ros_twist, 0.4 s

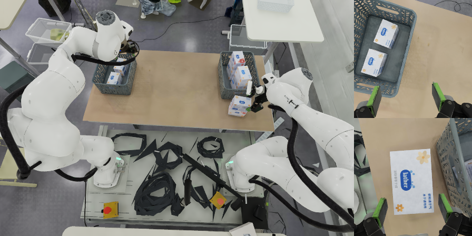R 319 -412 125, 7 41 -91, 98 -18 0, 81. L 504 288 281, 34 8 -94, 24 -97 0, 81. Camera -221 -24 1069, 42 2 -91, 4 -100 0

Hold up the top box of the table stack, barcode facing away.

right_twist: {linear: {x: 0.001, y: -0.001, z: -0.003}, angular: {x: 0.00, y: 0.00, z: 0.00}}
right_gripper: {position: 0.081}
left_twist: {linear: {x: 0.000, y: 0.000, z: 0.000}, angular: {x: 0.00, y: 0.00, z: 0.00}}
left_gripper: {position: 0.081}
